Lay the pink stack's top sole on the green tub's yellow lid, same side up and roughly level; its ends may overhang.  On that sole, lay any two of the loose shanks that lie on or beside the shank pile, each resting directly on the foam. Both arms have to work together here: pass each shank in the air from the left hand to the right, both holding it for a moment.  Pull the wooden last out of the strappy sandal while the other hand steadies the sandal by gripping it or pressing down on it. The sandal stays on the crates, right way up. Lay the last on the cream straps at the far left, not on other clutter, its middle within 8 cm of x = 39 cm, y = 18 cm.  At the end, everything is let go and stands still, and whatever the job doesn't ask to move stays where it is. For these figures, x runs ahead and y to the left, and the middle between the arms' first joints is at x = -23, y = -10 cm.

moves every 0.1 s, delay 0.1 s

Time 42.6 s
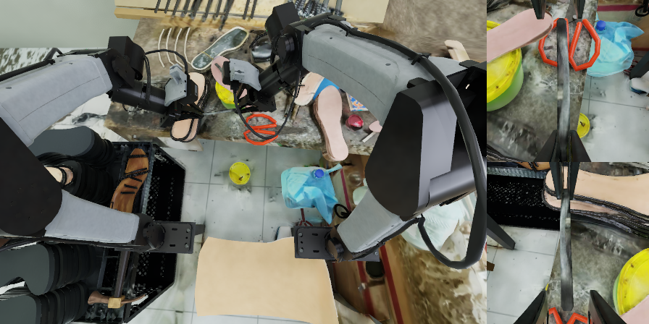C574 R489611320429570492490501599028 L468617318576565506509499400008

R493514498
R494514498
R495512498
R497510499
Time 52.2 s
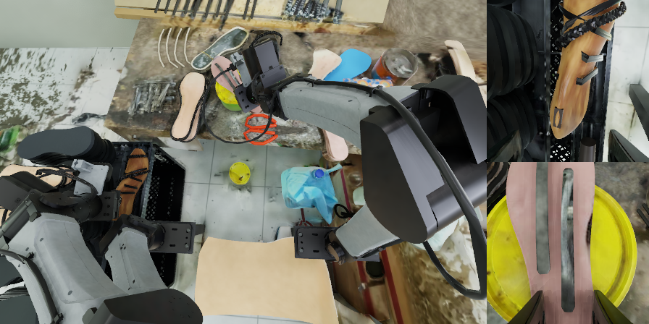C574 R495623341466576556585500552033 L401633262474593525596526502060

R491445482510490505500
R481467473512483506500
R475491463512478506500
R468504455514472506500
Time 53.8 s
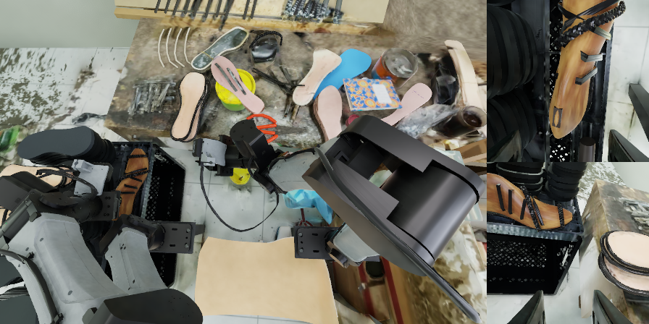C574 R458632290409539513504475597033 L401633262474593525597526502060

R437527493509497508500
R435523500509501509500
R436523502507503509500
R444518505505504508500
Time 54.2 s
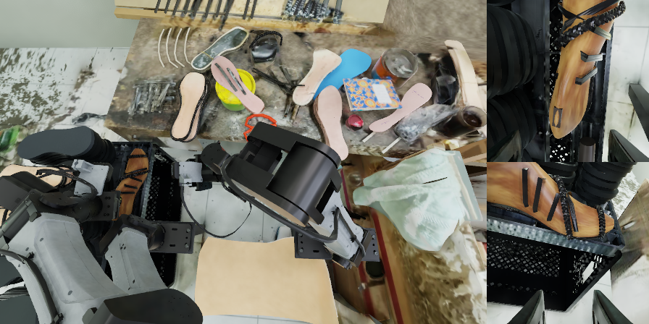C574 R438648284407536509497470595033 L401633262474593525597526502060

R452514508503505506500
R465505509502505505500
R472501509502504505500
R483502506501503503500
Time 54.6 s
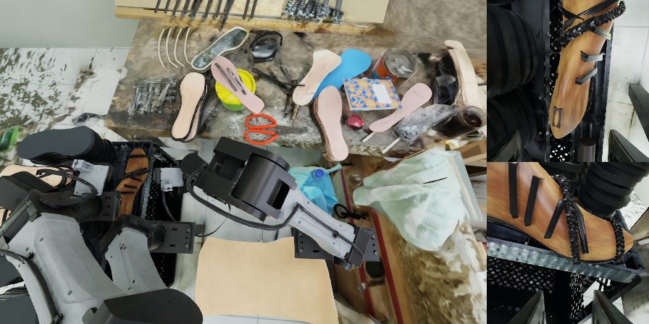C574 R425653285406532512501467594033 L401633262474593525597526502060

R488503504
R493502503
R494500502
R495499502
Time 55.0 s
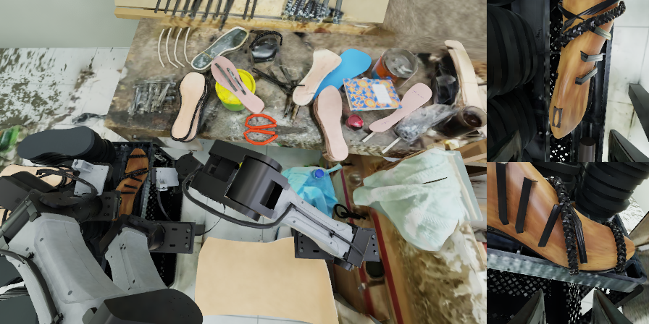C574 R422654286406531513502467594033 L401633262474593525597526502060

R496500501
R497500500
R498500500
R498500500
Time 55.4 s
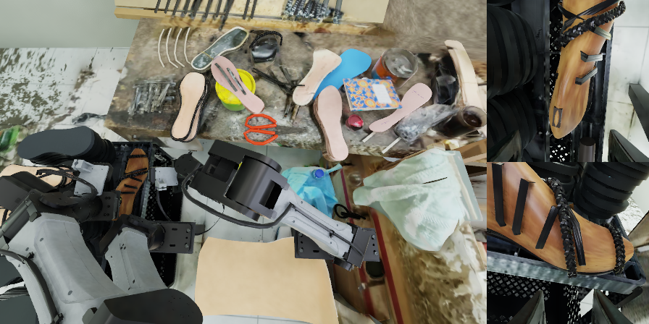C574 R422654286406531513502467594033 L401633262474593525597526502060

R498500500
R498500500
hold
hold
R499498501
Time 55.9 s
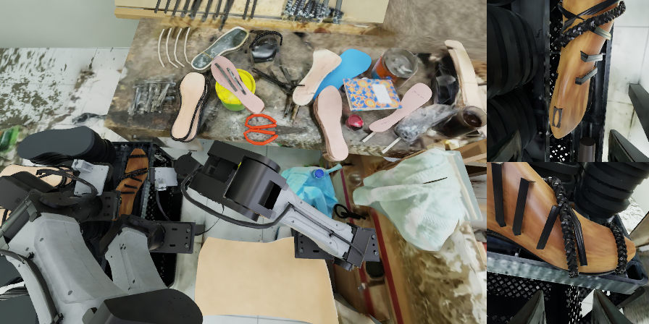C574 R421654286406531513503467594033 L401633262474593525597526502060

hold
R497500502 L498505501
R494502503 L497510502
R486505506 L493523506
R482508507 L490530508
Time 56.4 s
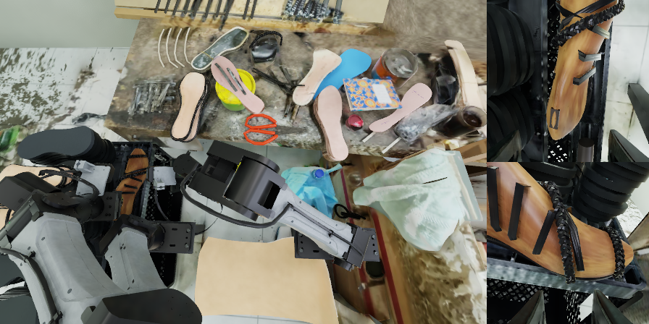C574 R419654287405529514503467594033 L401637262476594524597525502060

R485509505 L488525509
R488510504 L484519511503500504500
R490510503498500497500 L481513513505500506500
R490509503 L484514512504500505500
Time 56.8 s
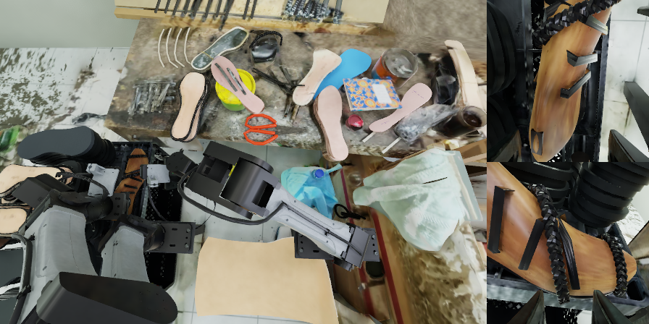C574 R414655289405529514503467594033 L401645262478595523598522501060

R492508502 L487511510504500504500
R494508500 L487508509503500504500
R495508500 L488506509503500504500
R496507500 L490506507503500504500
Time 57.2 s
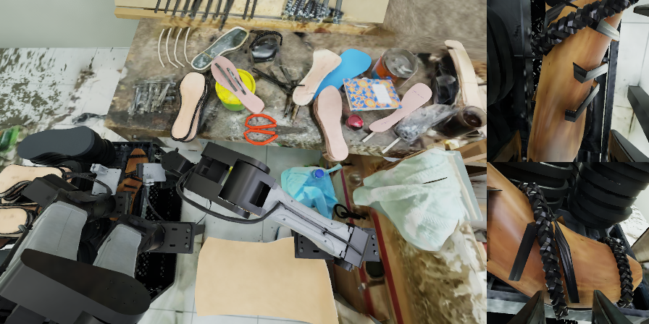C574 R411657290405530513503467594033 L398650264478595524597523501060

R495505500 L491506506503500503500
R496504501 L493506505502500503500
R496504500 L492505505502500503500
R497505500 L493505505
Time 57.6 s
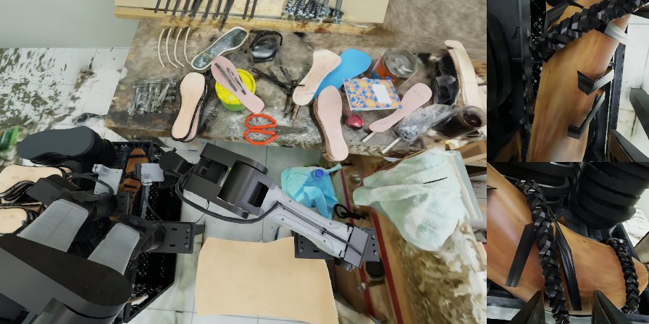C574 R409658290406530513503467594033 L398653264477594524597523501060

R498505500 L494503504
R498505500 L495501503
R499505499 L495500503
R500505499 L497500502
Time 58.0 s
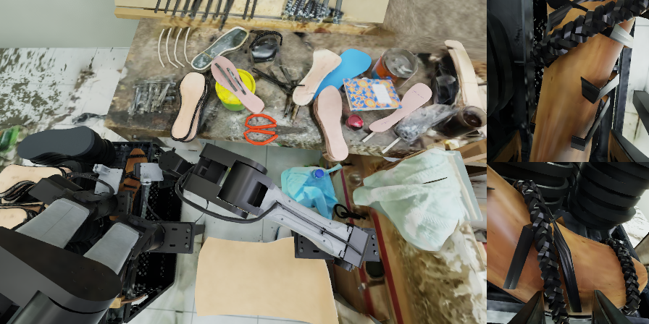C574 R409658290405530513503467594033 L397654265476594525597524502060

R500504499 L498500501
R500504499 L498501501
R500504499
R500503499
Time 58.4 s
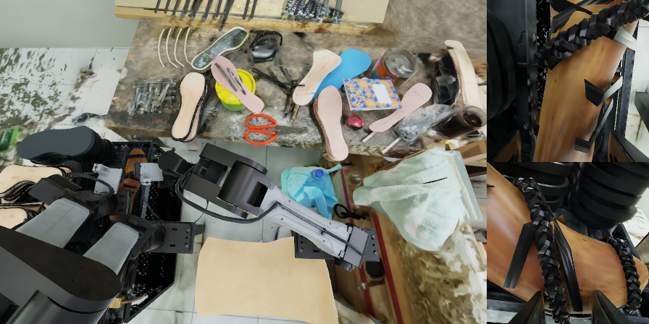C574 R409658290406530513503468595033 L396654265476594525597525502060

R500502499
hold
R500498501
R500497502
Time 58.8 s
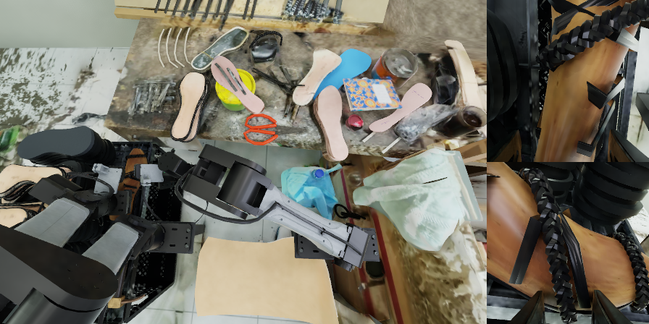C574 R408659289406532513502468595033 L396654266475593525597525502060

R500497502
R500497502
R500497502
R500498502
R500498502
R500498502
R500498501
R500498501
R500498501
R500498501
R499498500
R499498500
R499498500
R500498500501500501478 L501500500500500499460
R500498500501500501478 L501500500500500499460
R500499499500499500488 L500500500500500500475
